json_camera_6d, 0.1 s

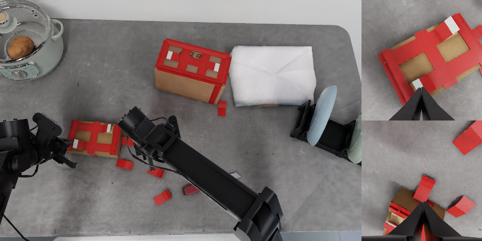R -119 57 799, -29 5 96, 22 98 1, 0. L -322 64 775, 26 -13 96, 83 53 -16, 0. Camera 880, 5 -32 -95
{"right": {"position": [-0.119, 0.057, 0.799], "rotation": [0.932, -0.211, 0.294, 0.217, 0.976, 0.012], "gripper": 0.000}, "left": {"position": [-0.322, 0.064, 0.775], "rotation": [0.491, -0.836, -0.244, 0.831, 0.534, -0.156], "gripper": 0.000}}

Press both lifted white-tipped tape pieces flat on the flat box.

{"right": {"position": [-0.159, 0.040, 0.797], "rotation": [0.888, -0.199, 0.415, 0.191, 0.980, 0.063], "gripper": 0.000}, "left": {"position": [-0.322, 0.064, 0.775], "rotation": [0.492, -0.836, -0.243, 0.831, 0.534, -0.157], "gripper": 0.000}}
